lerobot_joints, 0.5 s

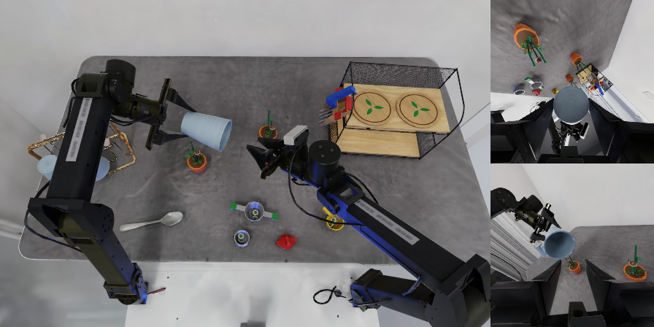R joints 34 77 49 16 -21 21, 331 -17 249, 55 80 -22, 67 -59 -44, 41. L joints -3 108 113 -80 49 -64, 386 156 260, 11 -76 -64, 79 -32 52, 61. Camera -7 2 887, 41 1 -91, 1 -100 -1
{"right_j1.pos": 33.6, "right_j2.pos": 76.6, "right_j3.pos": 48.6, "right_j4.pos": 16.4, "right_j5.pos": -20.6, "right_j6.pos": 20.9, "right_grip.pos": 43, "left_j1.pos": -2.5, "left_j2.pos": 108.0, "left_j3.pos": 113.1, "left_j4.pos": -80.2, "left_j5.pos": 49.1, "left_j6.pos": -64.0, "left_grip.pos": 65}

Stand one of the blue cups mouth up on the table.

{"right_j1.pos": 45.9, "right_j2.pos": 81.7, "right_j3.pos": 37.4, "right_j4.pos": 51.3, "right_j5.pos": -2.3, "right_j6.pos": 40.2, "right_grip.pos": 43, "left_j1.pos": -2.5, "left_j2.pos": 107.7, "left_j3.pos": 113.3, "left_j4.pos": -79.9, "left_j5.pos": 50.7, "left_j6.pos": -63.7, "left_grip.pos": 21}
